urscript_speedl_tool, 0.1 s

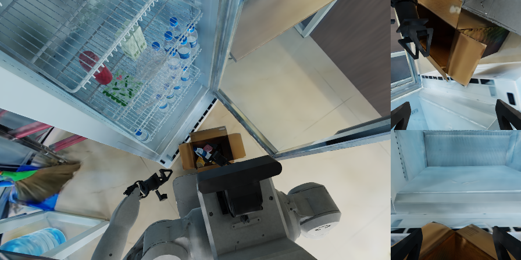R 45 1299 156, -81 1 58, 58 0 81, 74. L -154 1216 1, 62 67 39, -56 74 -37, 89. Camera 1746, 0 98 20, 100 0 0

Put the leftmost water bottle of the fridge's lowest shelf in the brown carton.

speedl(in_tool([0.089, -0.009, 0.014, 0.09, 0.10, 0.02]), a=5) # right
rq_move(118) # right
speedl(in_tool([0.000, 0.000, 0.000, 0.00, 0.00, 0.00]), a=5) # left
rq_move(3) # left
